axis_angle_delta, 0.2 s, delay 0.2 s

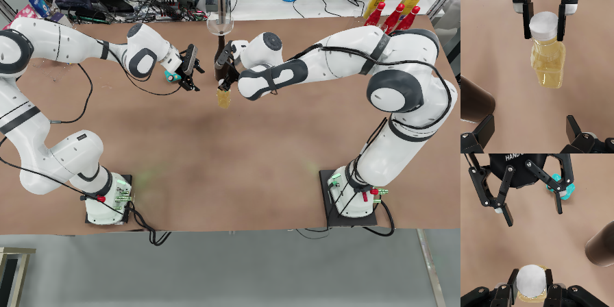R 393 12 215, 20 45 -87, 91 -41 0, 36. L 441 114 173, -3 -58 -81, -97 22 -12, 88. Camera -304 -4 1158, 37 -1 -93, -3 -100 -1

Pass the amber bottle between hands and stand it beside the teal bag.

right position: 0.0 0.0 0.0; rotation: 0.48 -0.87 -0.14 0.1; gripper: 0.0
left position: -0.9 -3.3 2.5; rotation: -0.57 0.59 -0.57 12.4; gripper: 8.8
